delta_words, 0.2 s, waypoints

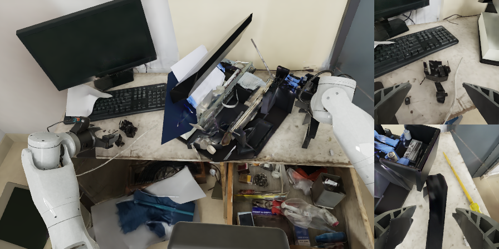R 317 737 544, 20 84 51, 93 0 -37, 59. L -389 751 546, 33 66 68, 90 0 -43, 78. Camera 863, -11 80 59, 99 14 0

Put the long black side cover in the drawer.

R right 4 down 23 away 8 cw 1 close 1 L right 0 tipaway 0 open 1
